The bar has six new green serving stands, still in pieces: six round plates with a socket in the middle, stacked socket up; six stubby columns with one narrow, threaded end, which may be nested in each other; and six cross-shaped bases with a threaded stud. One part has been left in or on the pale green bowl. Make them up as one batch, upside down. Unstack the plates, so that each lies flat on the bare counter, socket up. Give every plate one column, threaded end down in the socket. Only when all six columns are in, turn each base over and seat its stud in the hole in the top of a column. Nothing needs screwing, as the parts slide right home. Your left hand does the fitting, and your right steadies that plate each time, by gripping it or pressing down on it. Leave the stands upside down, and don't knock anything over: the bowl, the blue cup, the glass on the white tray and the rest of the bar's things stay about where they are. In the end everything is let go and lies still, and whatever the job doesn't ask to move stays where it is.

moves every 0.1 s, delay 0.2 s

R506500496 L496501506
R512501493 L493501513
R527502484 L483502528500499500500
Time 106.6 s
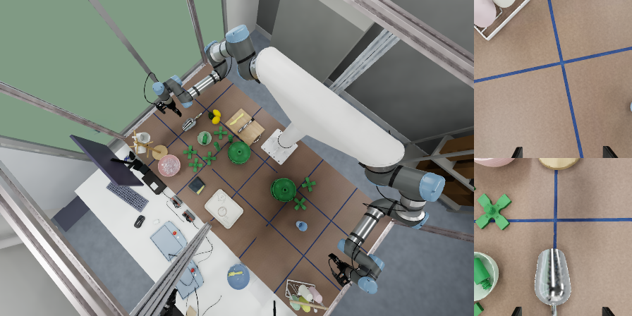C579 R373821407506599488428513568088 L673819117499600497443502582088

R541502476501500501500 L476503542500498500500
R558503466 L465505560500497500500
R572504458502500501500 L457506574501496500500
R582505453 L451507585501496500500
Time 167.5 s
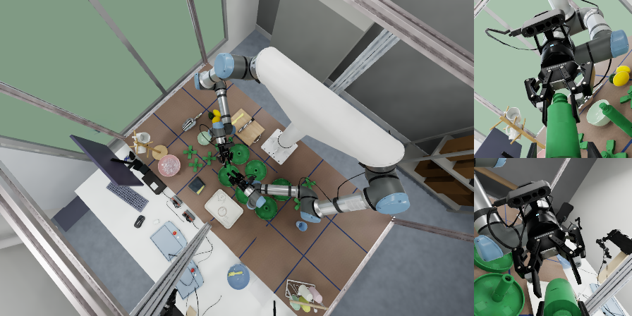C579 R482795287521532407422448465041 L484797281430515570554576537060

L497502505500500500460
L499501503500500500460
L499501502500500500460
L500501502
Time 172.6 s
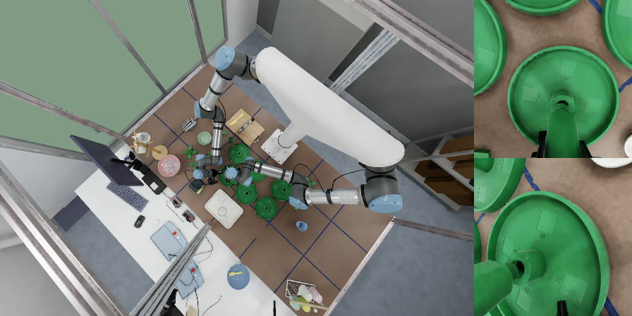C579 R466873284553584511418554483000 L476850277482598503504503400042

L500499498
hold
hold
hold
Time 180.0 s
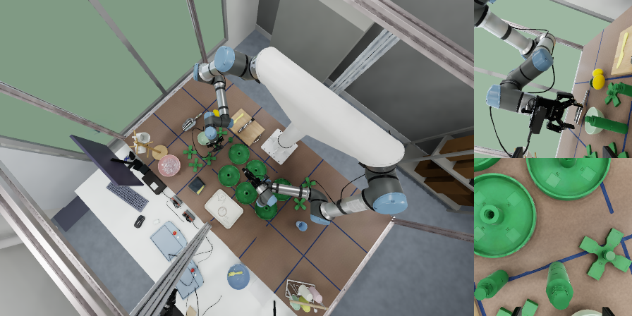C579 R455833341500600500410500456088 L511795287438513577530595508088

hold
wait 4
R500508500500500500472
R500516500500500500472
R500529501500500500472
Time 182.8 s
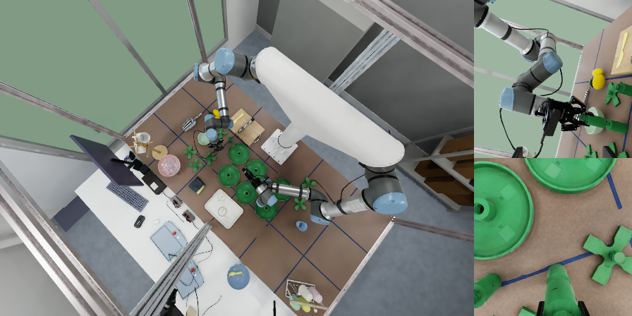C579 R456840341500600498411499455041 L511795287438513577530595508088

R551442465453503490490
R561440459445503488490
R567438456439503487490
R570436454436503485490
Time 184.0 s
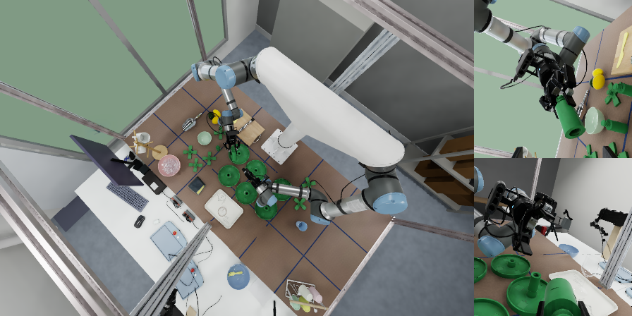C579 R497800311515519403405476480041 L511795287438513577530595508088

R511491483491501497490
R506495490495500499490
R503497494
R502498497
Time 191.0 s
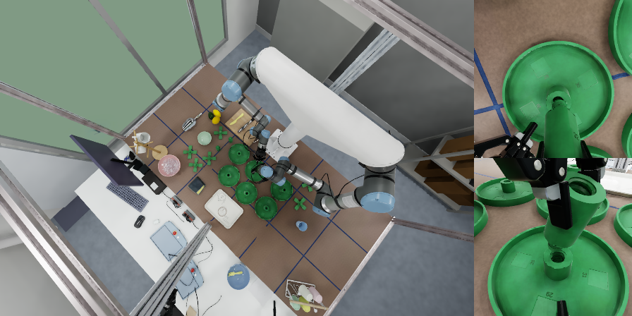C579 R548872304483567428403500523000 L541850292487597521415500448042

hold
R500504500
R500508500
R500509500 L499502502
R501509500 L498505503
R501507500 L498508503
R501505500 L497510503
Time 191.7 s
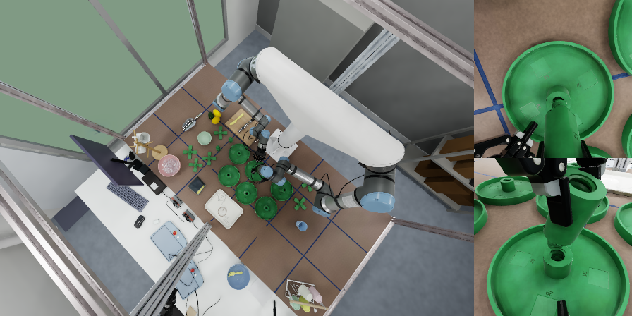C579 R548873304483567428403500523000 L541850292487597521415500448042

R500504500 L497510503
R500503500 L498509502
R500503500 L498508503
R500503500 L498506503
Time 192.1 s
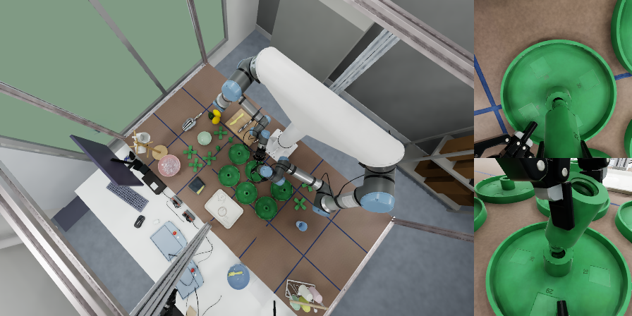C579 R548874304483567428403500523000 L541852293488597521415500448042

R500503499 L497505505
R500503499 L496503506
R500502499 L497503504502500501490
R500502500 L499504502503500502490
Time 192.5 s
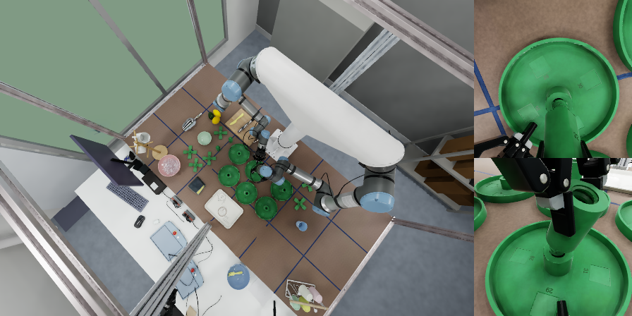C579 R548875304483567428403500523000 L541854294488597521415500448042

R500502500 L501503498506500504490
R500502500 L503503496509500506490
R500502500 L505504492512500507490
R499502500 L506504490514500509490
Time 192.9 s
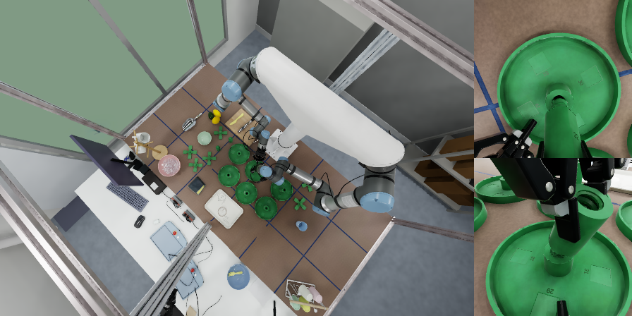C579 R548875304483567428403500523000 L540855294485596524415500448042

R499502501 L506506488516500510490
R499502501 L507507488517500511490
R499502501 L506509488515500510490
R499502501 L506510490513500509490
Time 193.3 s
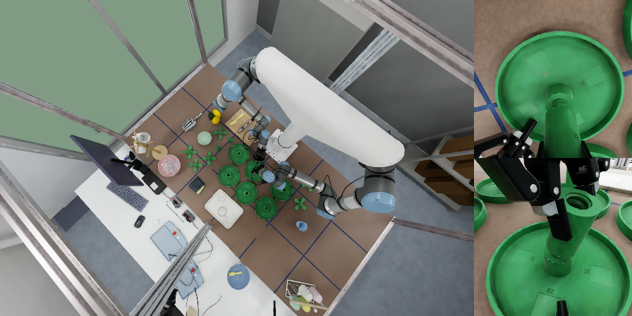C579 R548875304483567428403500523000 L542856292478591535415500448042

R499502501 L505510492509500506490
R499502501 L503509494506500504490
R499502501 L502507496503499502490
R499502500 L501505497
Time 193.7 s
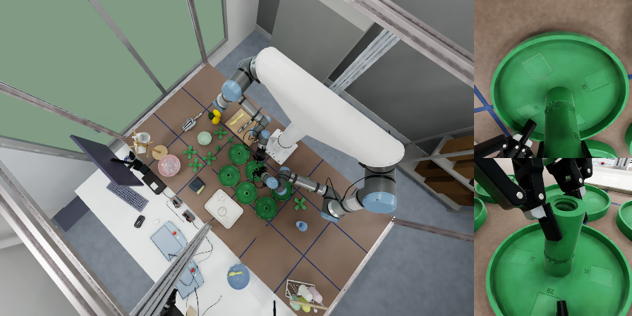C579 R548875304483567428403500523000 L543858290472585544415499448042

R499502500 L500503498
R499502500 L500502498
R499502501 L500501498
R499502501
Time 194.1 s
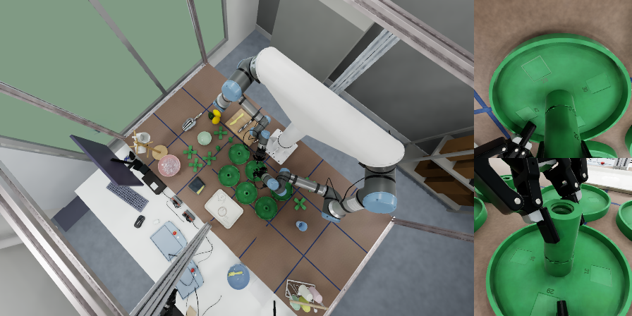C579 R548875304483567427403501523000 L543859290471584545415499448042

R499502501
R499502501
R499502501
R499502501
R499502501
R499502501
R499502500
R499502500 L500500499500500500519
R499502501 L500500500500500500519
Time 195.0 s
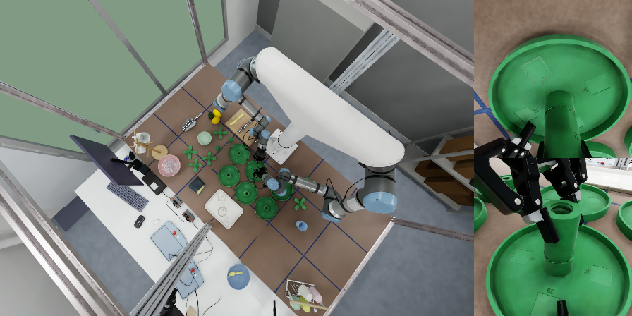C579 R548875304483567427403501523000 L543859290471584545415499447042

R499502501 L501492498500500500519
R499502501 L502484496500500500519
R500495503 L502465496499505503515
R501487506 L501448496497509506500
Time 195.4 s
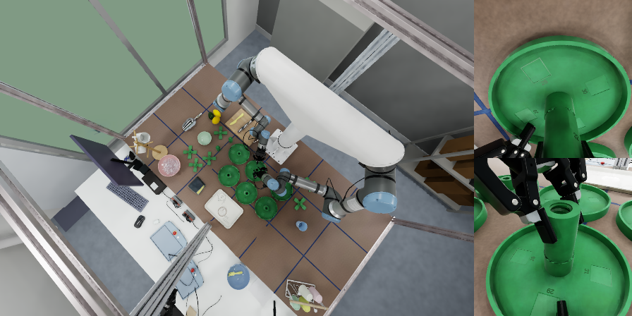C579 R548875304483567427403501523000 L543858289471585545415499447060

R497473513502500500540 L491443502492525519500
R493458518502501499540 L482441508487540531500
R470456523507504497540 L473443515482552542528
R447458527512506495540 L467445519478560549528
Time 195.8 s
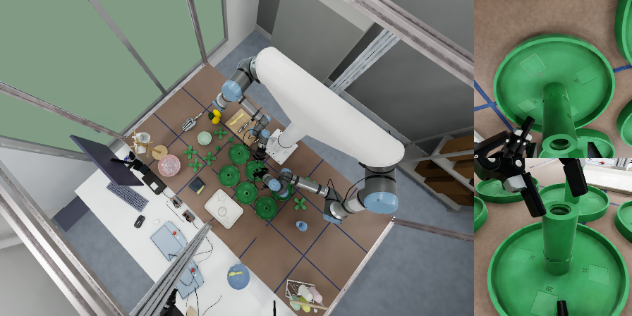C579 R547870307483568429403500523007 L542847288469583545408485463060

R428463531517508492540 L463445522474564554528
R413467532520509491540 L461446524471565557528
R406468534522510490540 L461446524469565559514
R402469535523510490540 L460446525467563560500
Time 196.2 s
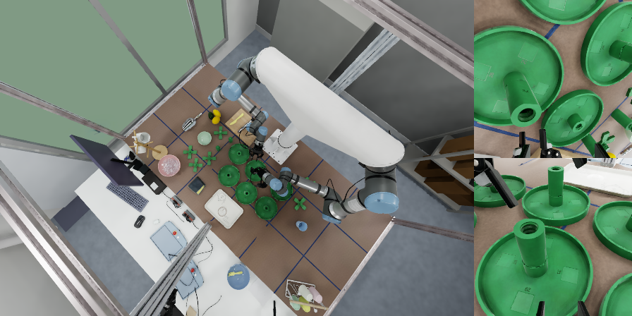C579 R532861314483577439404502529046 L534834293458577549419445518088

R401469536524510490536 L460447524464561560500
R401469536524510490520 L460447524463559561500
R401469537524511490509 L461447524460557562500
R401469537524511489508 L461447524459555563500
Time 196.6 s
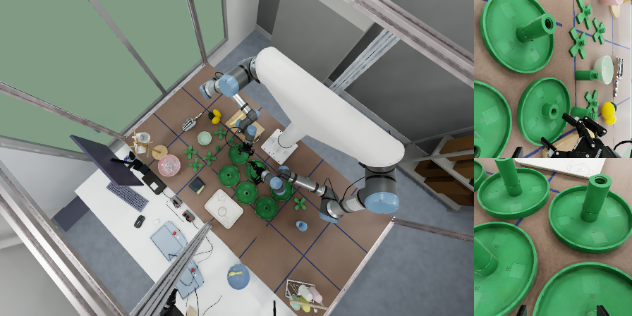C579 R508854322485589457407503537083 L524822299448567553475429566088

R401469537523511489500 L461446524457552564500
R401469536523511489500 L461446525456550565500
R402469536523510489500 L461446525454547566500
R402470536523510489500 L461446525453544567500
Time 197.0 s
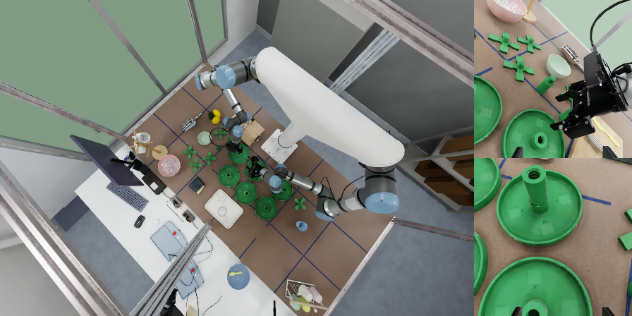C579 R483847331490597477411502546088 L515810304440556557541461582088

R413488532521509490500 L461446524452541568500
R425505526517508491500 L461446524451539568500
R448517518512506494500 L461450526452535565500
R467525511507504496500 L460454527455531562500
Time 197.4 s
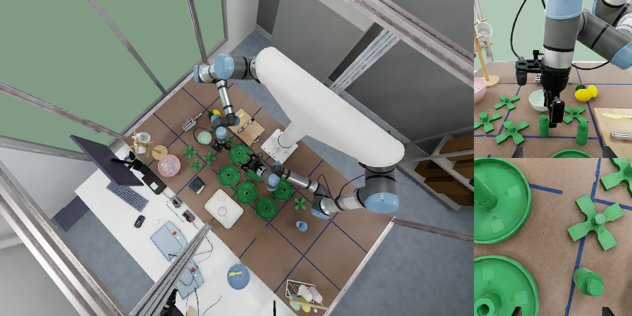C579 R462844340497600495415500553088 L506798310433543561573525563088

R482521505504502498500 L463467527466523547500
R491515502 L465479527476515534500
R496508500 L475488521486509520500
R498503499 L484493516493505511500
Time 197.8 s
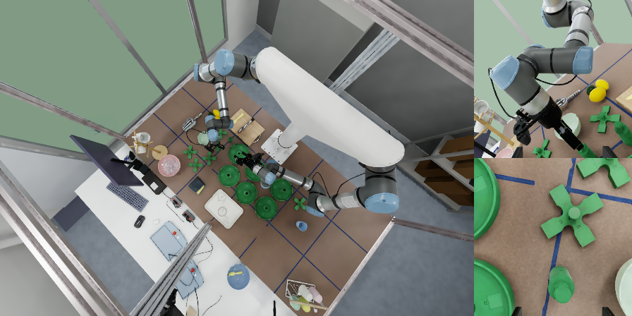C579 R456849342500600500416500555088 L497790316430533564563570534088

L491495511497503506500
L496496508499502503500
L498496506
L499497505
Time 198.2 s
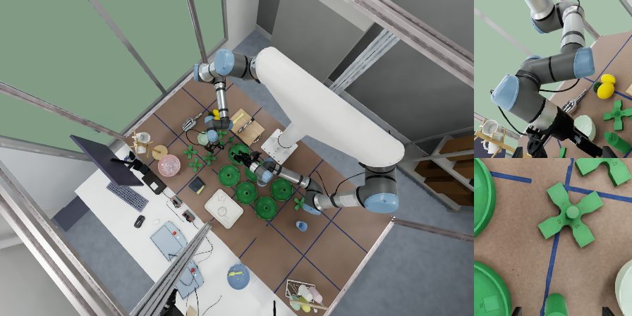C579 R455850342500600500416500555088 L494789318430531564559575529088

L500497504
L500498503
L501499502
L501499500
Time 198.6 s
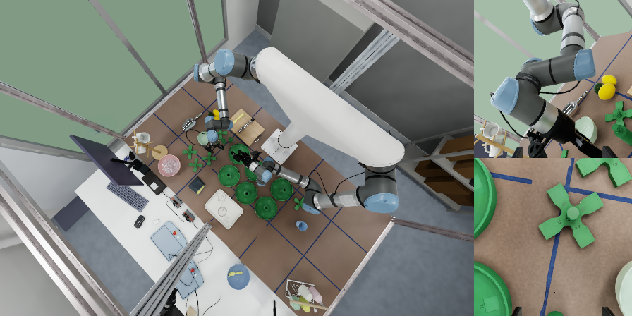C579 R455850342500600500416500555088 L493789319430530565559576528088

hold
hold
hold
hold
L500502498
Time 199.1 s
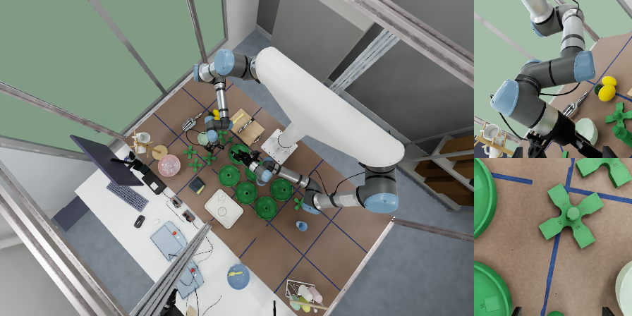C579 R455850342500600500416500555088 L494788320430530565559576528088

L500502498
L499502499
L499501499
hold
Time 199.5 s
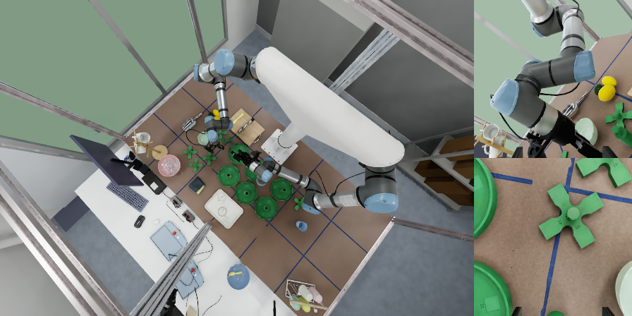C579 R455850342500600500416500555088 L494789319430530565559576528088

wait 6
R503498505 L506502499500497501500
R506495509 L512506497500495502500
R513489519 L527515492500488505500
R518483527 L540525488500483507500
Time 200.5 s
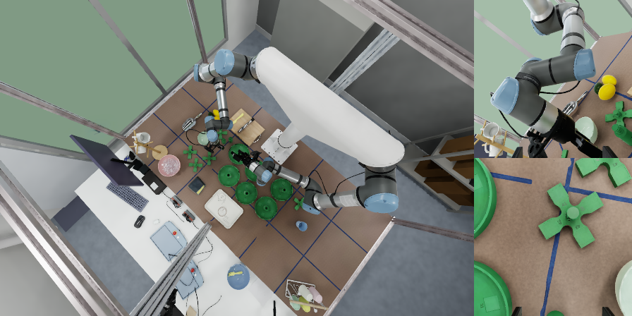C579 R456850342500600500416500555088 L494789319429530564558576529088

R526477539 L551533484500477509500
R532472549 L559538481500473511500
R531487547 L542534487500477509500
R528503543 L522529494500482507500
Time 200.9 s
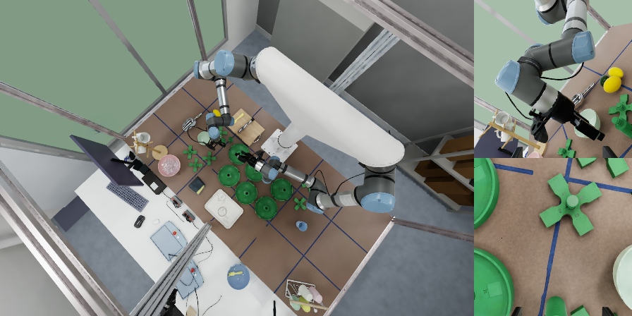C579 R462845351500600500416500555088 L504796315417524550546580539088

R520515530 L509520499500488504500
R513522519 L502513501500493502500
R507518510 L501509501500496501500
R503513505 L501506501
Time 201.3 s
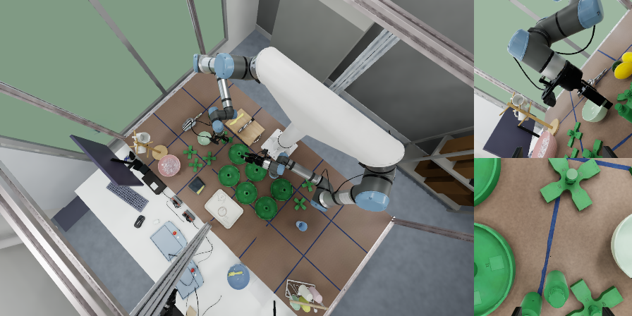C579 R467847359500600500416500555088 L508801314410519539537582544088

R501508502 L501503502
R500504501 L501502502
hold
hold
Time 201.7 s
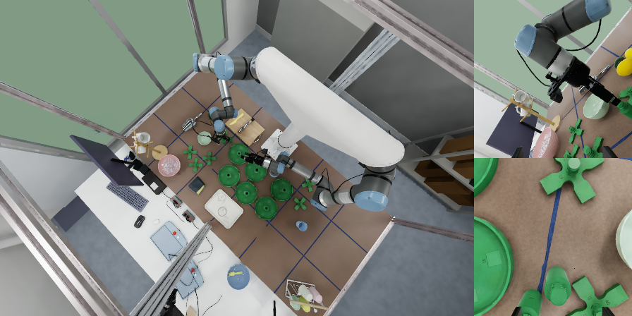C579 R468849360500600500416500555088 L508802314409519538536582545088

hold
hold
hold
hold
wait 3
